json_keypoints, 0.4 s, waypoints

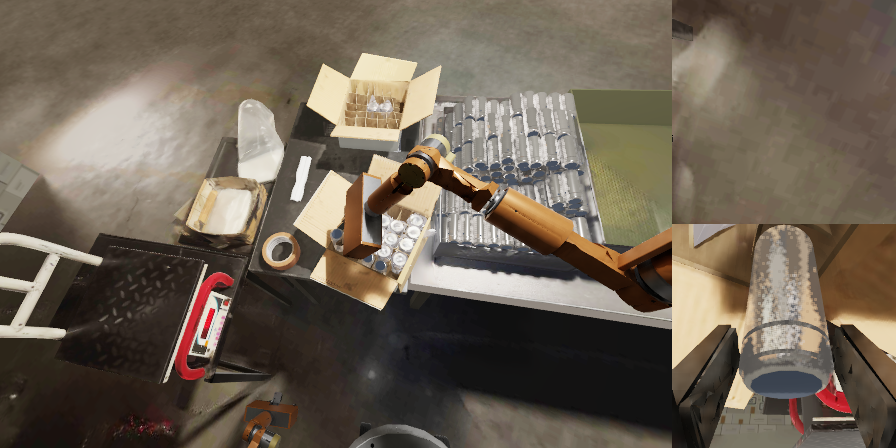R 745 228 172, -3 49 -87, -100 -6 0, 32. L 295 457 -410, 11 -1 -99, 1 -100 1, 84. Camera 485 131 801, 41 16 -90, 12 -99 -12
{"right": {"points": [748.7, 168.8, 276.9, 771.2, 229.3, 172.4, 718.9, 226.1, 172.4]}, "left": {"points": [282.2, 459.1, -290.7, 295.5, 405.5, -409.2, 294.3, 509.4, -410.7]}}

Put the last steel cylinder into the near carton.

{"right": {"points": [748.7, 168.7, 250.6, 755.2, 228.3, 146.1, 735.3, 227.0, 146.0]}, "left": {"points": [281.6, 459.3, -290.7, 295.3, 405.9, -409.2, 293.9, 509.4, -410.7]}}
